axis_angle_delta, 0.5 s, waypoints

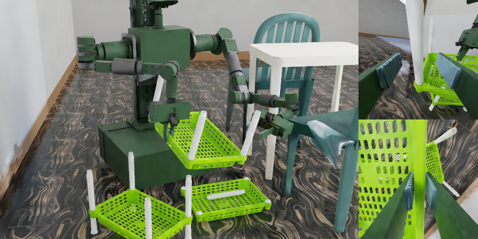R 556 -230 482, -3 -6 -100, -2 -100 6, 17. L 735 57 520, 31 -95 -3, -93 -31 18, 60. Camera 1907 -905 1111, -83 44 -34, 47 88 0

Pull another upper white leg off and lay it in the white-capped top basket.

right position: 0.0 0.0 0.0; rotation: 0.19 0.32 0.93 0.1; gripper: 0.0
left position: 0.6 -0.3 1.7; rotation: -0.97 0.14 0.19 6.9; gripper: 6.0
